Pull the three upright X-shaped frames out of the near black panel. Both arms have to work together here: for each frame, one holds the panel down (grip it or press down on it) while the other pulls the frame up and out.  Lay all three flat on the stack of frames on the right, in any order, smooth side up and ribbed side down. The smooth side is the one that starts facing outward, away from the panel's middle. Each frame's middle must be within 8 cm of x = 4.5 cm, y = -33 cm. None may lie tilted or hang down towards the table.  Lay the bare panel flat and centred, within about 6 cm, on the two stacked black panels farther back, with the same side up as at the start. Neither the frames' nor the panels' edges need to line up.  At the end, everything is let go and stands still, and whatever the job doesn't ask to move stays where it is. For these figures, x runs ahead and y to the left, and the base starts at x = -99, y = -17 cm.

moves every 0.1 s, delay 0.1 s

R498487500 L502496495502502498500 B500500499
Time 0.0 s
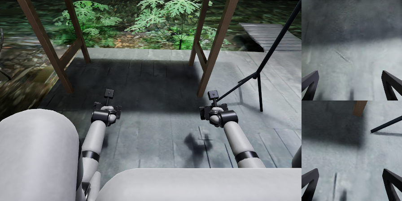C546 R585660389512566574598479504090e575606272 L445660388487566574598521498089e456606270

R495474500500498501500 L503492490505504497500
R493464502 L504492486506506497500
R493465501500497501500 L502495485505506497500
R493467500499497501500 L503493486505506496500
R493467500499497501500 L503490487506506496500
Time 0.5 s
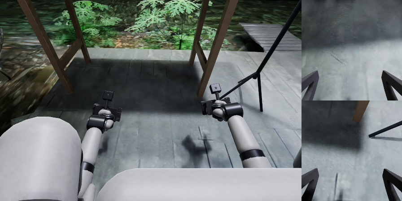C546 R584648388510567574598479506090e578605270 L449656384497560580598516492089e454608262

R493465501 L503491487507506496500
R492464501500498502500 L503492486506506496500
R492465501500497502500 L504492486506506497500
R494464501500497501500 L504490487506506497500
R494464501500498501500 L505491487506506496500
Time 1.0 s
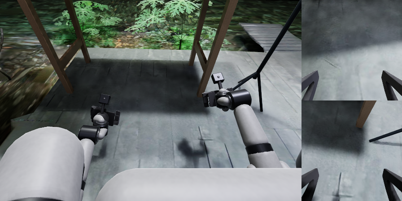C546 R581633388506568573598481510090e581603272 L451651378509551586598510484089e451609251

R493463501500497502500 L504491487506506496500
R493464501500497502500 L505491487506506496500
R494463501 L505490487506506497500
R492464501500498501500 L505490486506506497500
R492463501500497501500 L505490486506506496500
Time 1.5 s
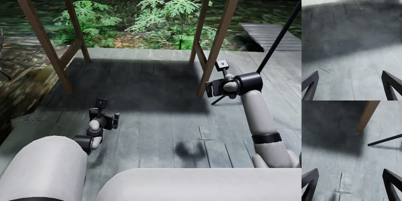C546 R579617387503569572598482512090e584600277 L454646372521541589597505475089e449609243

R493463501501497501500 L505491486506506496500
R493463500501497501500 L505490487506506497500
R493464499500497502500 L505490487506506497500
R493463500500497502500 L505489487506506496500
R493463500 L506490487506507496500
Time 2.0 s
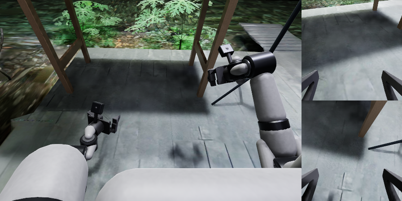C546 R576600387500570571597484516090e586594283 L456641365532530590594501466089e449608235

R492464500500497501500 L506490487507507497500
R494463500 L505490487507506497500
R500463500500499499500 L505490486506506496500
R499466500 L503480491503504498500
R498467500499499500500 L501470496
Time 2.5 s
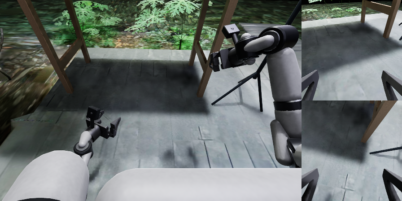C546 R573583387495570572597487521090e592584290 L459636359542518589590499457089e449606230

R497466499498499500500 L500460500
R496461498498499500500 L499458501
R496460499500497500500 L500459500
R497473498498500499500 L500473500
R497474498497500500500 L499474499
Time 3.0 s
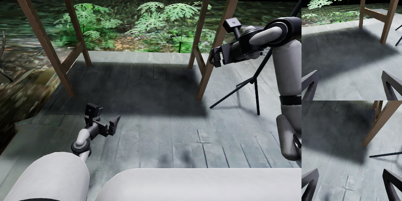C547 R573575381491570571596487524090e596577285 L461627353543517589590499456089e451602222

R496469498 L499468499
R494465498499497501500 L500460500
R495474498498500500500 L499472500
R496473498498500499500 L499474499
R495470497 L499468499
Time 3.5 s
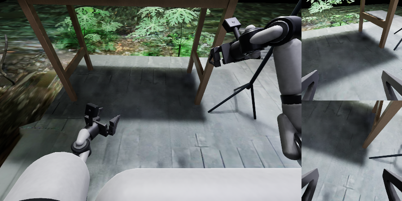C546 R570573385490570570596489525090e593573289 L458625358544518588590499456089e447599227

R494464498498499500500 L500460500
R494461498498499500500 L499458500
R495461499499497500500 L499460499
R496474498498500500500 L500474499
R496474498497500500500 L500474499
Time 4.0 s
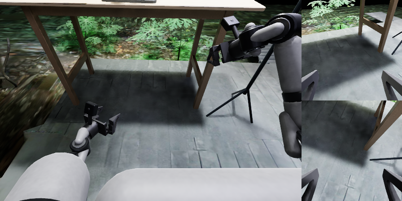C546 R568577387485571569595490530090e596577292 L459627358542517589590499457089e450604227

R495471497 L499468500
R494464497498499500500 L499460500
R495460499500497500500 L499458500
R495472498498500499500 L500473499
R495474498498500500500 L500474499
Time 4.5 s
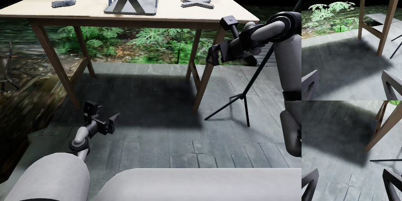C546 R564574379484571568595491531090e592574285 L456624353544517588589499455089e444602222

R494471497 L499468499
R495464498498499500500 L499460500
R494462498499497501500 L499458500
R496473498498500499500 L500474500e494466501
R496475498498500499500 L499474499e494466500
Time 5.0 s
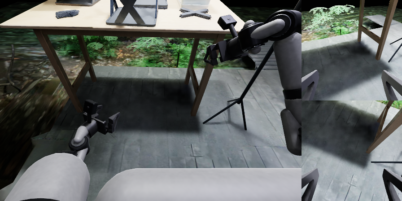C547 R564571379481572567594493534090e595570286 L459620353544517588589500455089e447599222

R495471498 L499468499
R494463498498499500500 L498459500
R493460498498499501500 L499458501
R495461499499497501500 L498459501
R497475498498500499500 L499474500
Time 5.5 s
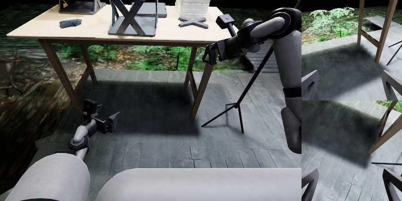C547 R564574381478572566593494537090e597573288 L461622354544517588589499455089e448602223

R497475498 L499473499
R494471497498499500500 L499467500
R494463497 L499460500
R493460498498499500500 L499458500
R494460498498499500500 L498459500e492464499
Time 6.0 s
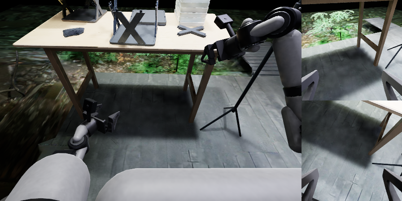C546 R563575377477573564592496538090e597573285 L461622352545517588589499455089e446602221

R495461499499497500500 L499460500e491464499
R497474498498500499500 L499474500
R496475497 L499474500
R495472497497500500500 L499468500
R494464498498499500500 L499460500
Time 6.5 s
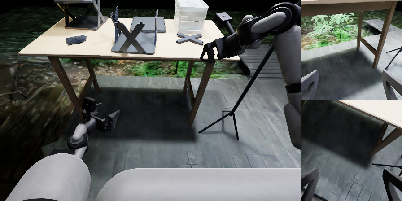C546 R557572381475574563591496541090e594569290 L457619356545518588589499455089e441600224

R493460498 L499458500
R494460498499499500500 L499459499
R494462497 L499460499
R495463498498497500500 L499460500
R496475497498500500500 L499474500e493465500
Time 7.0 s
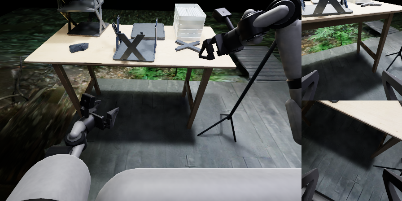C546 R558570379471574561590499544090e598568290 L461615353544517588589499455089e445600222

R497473498498501499500 L499473500e493465500
R495471497498500500500 L499467500
R494461498 L499460500
R494459498499499500500 L500459500
R494461498 L499460500
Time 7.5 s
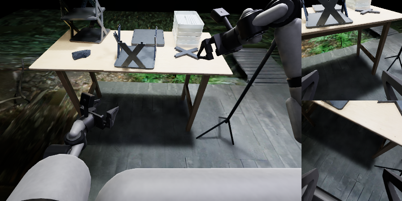C546 R556568380468574559588500547090e599565292 L461613354543517588590499456089e444598222

R496474498 L499474500
R498488498 L499487500
R499497498 L499495499e495495499
R496496497e503498503 L498494500e494505499
R497495499e505500505 L499495500e494512499
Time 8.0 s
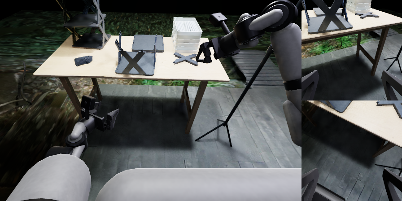C546 R552572381469575558589501546090e593568292 L456617356544518588590499455089e439599225

R497497499e505502505 L500497500e495516499
Re505504505 Le495517499
Re506503505 Le495517499
Re506503505 Le495517499
Re506503505 Le496518499
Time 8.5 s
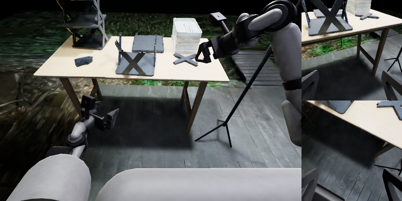C546 R551572381469575559589500546090e593568293 L456616356544517588590499455089e439598225

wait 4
B504497502
B508494504
B512491506
B515489506
B515489507
B516488507
